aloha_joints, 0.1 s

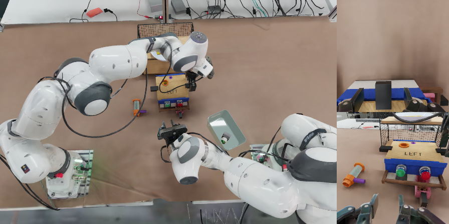R joints -30 -47 119 -132 -55 152 139, 174 12 98, 85 16 -50, 19 -98 0, 36. L joints -52 50 -8 -69 6 118 26, 392 -116 105, -1 0 -100, -100 -7 1, 63. Camera -185 17 1055, 40 -1 -91, -4 -100 -1
[-0.916, 0.867, -0.145, -1.203, 0.096, 2.063, 0.449, 0.76, -0.525, -0.814, 2.081, -2.306, -0.955, 2.652, 2.422, 0.43]

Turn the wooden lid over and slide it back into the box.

[-0.916, 0.871, -0.144, -1.196, 0.100, 2.060, 0.455, 0.75, -0.525, -0.814, 2.081, -2.306, -0.955, 2.652, 2.422, 0.42]
